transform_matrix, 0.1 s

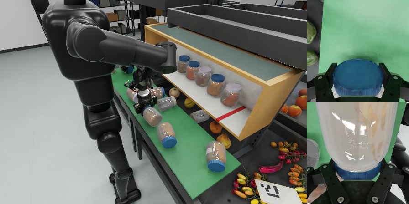R 232 -58 124, 12 10 -99, -98 -15 -13, 71. L 299 497 125, 21 19 -96, -89 -38 -27, 72. Camera -9 -719 769, 31 71 -63, 91 -41 -1
right matrix: 0.164 -0.980 0.116 0.232 -0.983 -0.152 0.103 -0.058 -0.083 -0.131 -0.988 0.124; gripper: 0.071
left matrix: 0.412 -0.886 0.212 0.299 -0.907 -0.377 0.189 0.497 -0.088 -0.270 -0.959 0.125; gripper: 0.072

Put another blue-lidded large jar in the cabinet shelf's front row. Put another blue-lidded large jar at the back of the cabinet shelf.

right matrix: 0.150 -0.981 0.127 0.235 -0.983 -0.134 0.124 -0.057 -0.105 -0.144 -0.984 0.154; gripper: 0.031
left matrix: 0.422 -0.875 0.235 0.302 -0.904 -0.390 0.172 0.495 -0.058 -0.285 -0.957 0.157; gripper: 0.031
